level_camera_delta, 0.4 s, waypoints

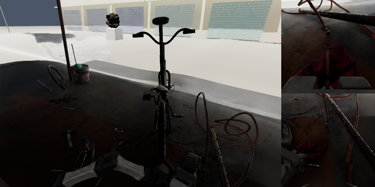R 240 716 457, 42 70 58, 82 -1 -58, 73. L 212 960 632, 79 44 43, 47 1 -88, 7. Camera 1010, 0 45 90, 100 0 0

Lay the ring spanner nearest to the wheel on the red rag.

R500500500500500500500 L501498500500500500515
